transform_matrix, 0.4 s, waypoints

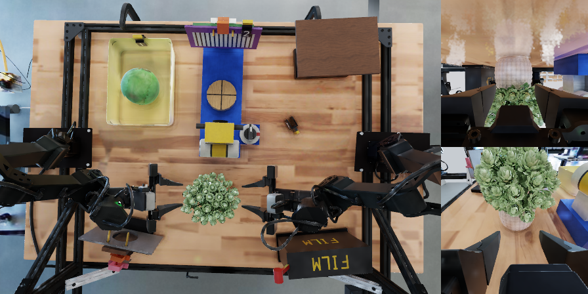R -131 -68 57, 0 93 -37, 100 -1 -1, 50. L -131 123 55, 0 -92 -39, 100 0 1, 50. Camera -14 -5 737, 3 2 -100, 2 -100 -2
right matrix: 0.008 1.000 0.003 -0.131 0.371 -0.005 0.929 -0.068 0.928 -0.006 -0.371 0.057; gripper: 0.050
left matrix: 0.009 1.000 0.000 -0.131 0.390 -0.004 -0.921 0.123 -0.921 0.008 -0.390 0.055; gripper: 0.050

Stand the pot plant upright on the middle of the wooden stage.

right matrix: 0.009 1.000 0.004 -0.132 0.370 -0.007 0.929 -0.060 0.929 -0.007 -0.370 0.052
left matrix: 0.007 1.000 -0.001 -0.132 0.389 -0.004 -0.921 0.113 -0.921 0.007 -0.389 0.051
